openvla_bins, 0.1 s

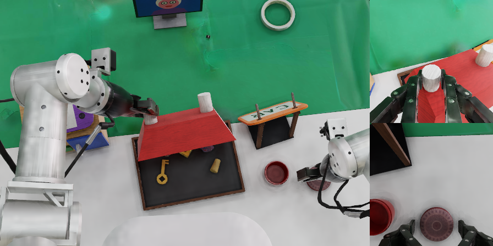R 341 141 1308, 0 26 97, 100 -7 2, 81. L -86 -24 1220, 40 13 91, 92 -8 -39, 30. Camera 1314, 0 -26 -97

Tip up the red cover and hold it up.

127 126 120 129 126 128 176 128 128 128 128 128 128 0
